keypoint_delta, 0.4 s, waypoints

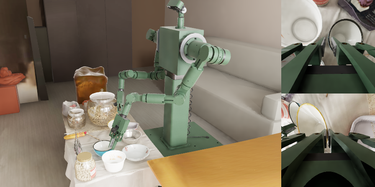R -157 840 1722, -4 89 -46, 7 46 88, 3. L -186 888 1433, -36 92 -13, -70 -17 70, 18. Base. Camera 976, 0 34 94, 100 0 0

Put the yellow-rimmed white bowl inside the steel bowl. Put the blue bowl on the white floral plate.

R500500500500502504500498496 L488531494512503487488497512 B500500500
